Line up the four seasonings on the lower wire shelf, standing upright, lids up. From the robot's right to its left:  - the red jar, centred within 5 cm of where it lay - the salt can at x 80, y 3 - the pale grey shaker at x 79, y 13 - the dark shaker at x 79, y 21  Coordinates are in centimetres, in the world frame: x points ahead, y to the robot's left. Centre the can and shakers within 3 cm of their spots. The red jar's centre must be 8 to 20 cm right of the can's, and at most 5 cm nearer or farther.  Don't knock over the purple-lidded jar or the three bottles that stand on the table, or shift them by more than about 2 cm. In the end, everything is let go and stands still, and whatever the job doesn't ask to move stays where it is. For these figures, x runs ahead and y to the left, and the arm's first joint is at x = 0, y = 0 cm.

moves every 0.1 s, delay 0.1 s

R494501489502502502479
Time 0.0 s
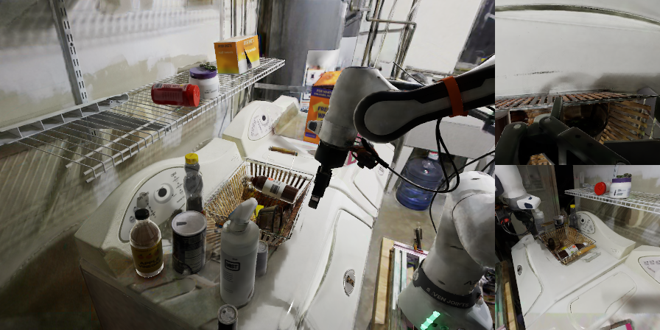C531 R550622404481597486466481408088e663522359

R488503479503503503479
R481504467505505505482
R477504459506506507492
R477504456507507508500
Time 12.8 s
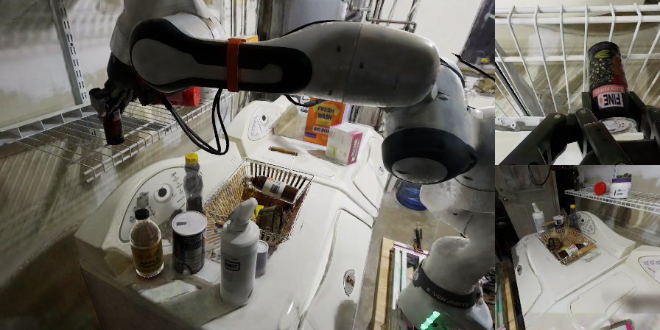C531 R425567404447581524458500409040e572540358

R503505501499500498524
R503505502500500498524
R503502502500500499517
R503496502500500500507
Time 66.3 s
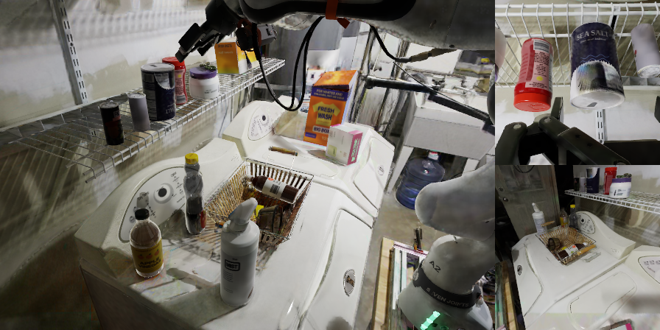C531 R464539435435570529459500409088e604520354

hold
hold
hold
hold
hold
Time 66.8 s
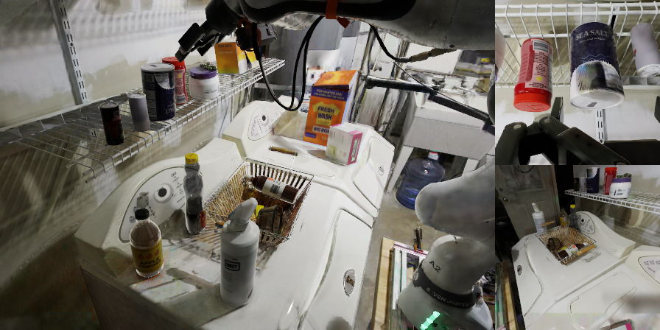C531 R464539435435570529458499409088e604520354

hold
hold
hold
hold
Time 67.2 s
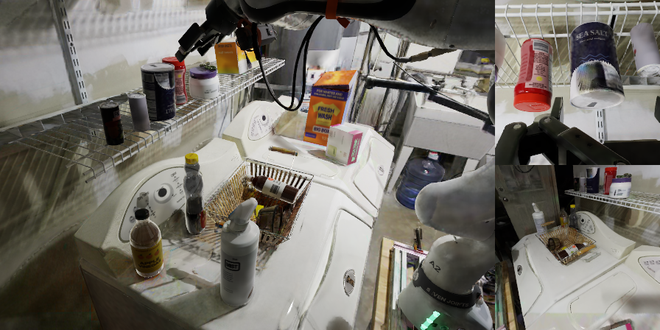C531 R464539435435570529458499409088e604520354

hold
hold
hold
hold
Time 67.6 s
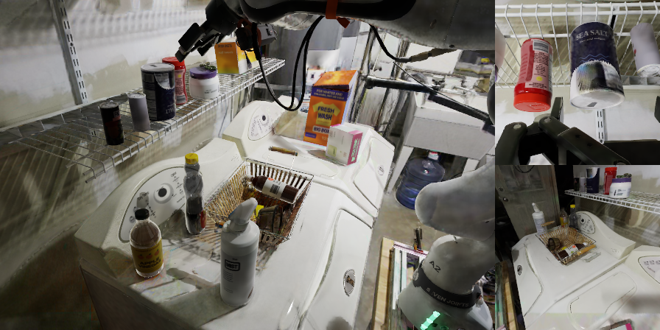C531 R464539435435570529458499409088e604520354

done
